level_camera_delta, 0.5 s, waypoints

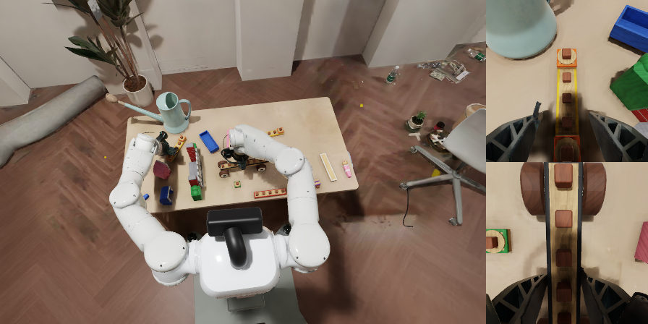R -29 1247 645, -3 100 -1, -17 1 99, 31. L -399 1242 730, 22 86 45, 90 0 -43, 51. Camera 1304, -2 89 46, 100 2 0

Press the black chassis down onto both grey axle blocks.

R500501499499500500516 L501500500500500500501
